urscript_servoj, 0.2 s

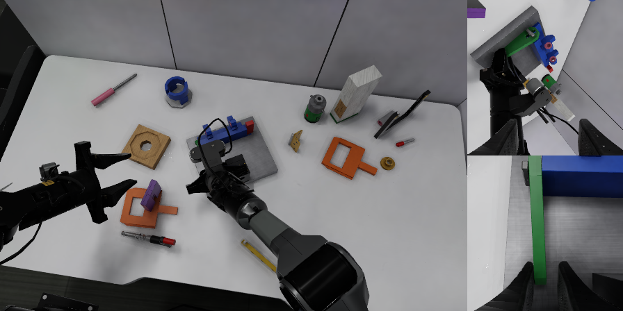R joints 48 130 -85 -23 22 34, 387 54 35, 44 27 -86, 52 -85 0, 17. L joints -2 62 -37 -61 35 -50, 294 191 245, 64 -50 -58, 74 23 63, 45. Camera 101 -46 870, 38 6 -92, 16 -99 0
servoj([0.8396, 2.2654, -1.4873, -0.4046, 0.3872, 0.5918]) # right
rq_move(211) # right
servoj([-0.0367, 1.0808, -0.6413, -1.0697, 0.6052, -0.8746]) # left
rq_move(140) # left

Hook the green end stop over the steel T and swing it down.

servoj([0.8412, 2.1210, -1.3796, -0.3372, 0.3725, 0.4729]) # right
rq_move(157) # right
